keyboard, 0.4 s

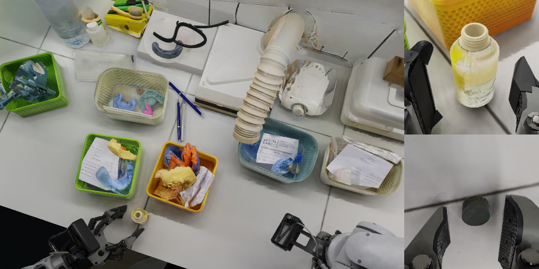R 262 874 -36, 0 100 0, 54 0 84, 34. L -153 849 32, 78 12 61, 62 0 -79, 48. Camera 891, 0 97 26, 100 0 0

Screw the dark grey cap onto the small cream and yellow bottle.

R> f3 L> d8 f6 w6 x1
